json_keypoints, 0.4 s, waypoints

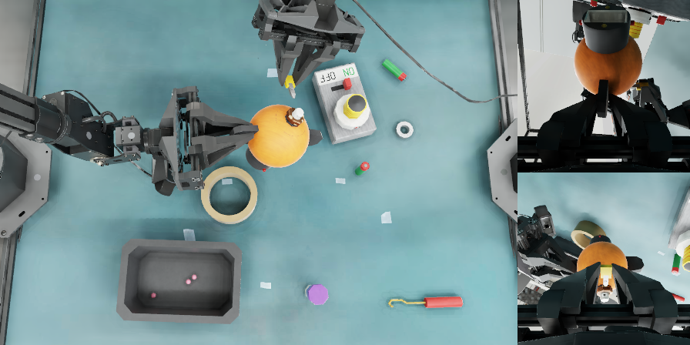R 128 -23 155, -52 30 -80, 7 -92 -40, 13. L 40 48 146, 8 -100 0, 97 8 -22, 10. Camera -151 35 781, 20 -2 -98, 0 -100 2
{"right": {"points": [190.3, -59.4, 251.2, 126.9, -7.9, 161.7, 129.3, -37.7, 148.8]}, "left": {"points": [30.4, 167.2, 146.4, 54.9, 48.8, 142.9, 25.9, 46.4, 149.4]}}

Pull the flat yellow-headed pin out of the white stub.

{"right": {"points": [197.0, -58.2, 253.2, 136.4, -11.8, 160.1, 137.5, -30.2, 152.3]}, "left": {"points": [26.7, 176.5, 153.2, 45.6, 57.7, 148.8, 26.3, 56.1, 153.8]}}
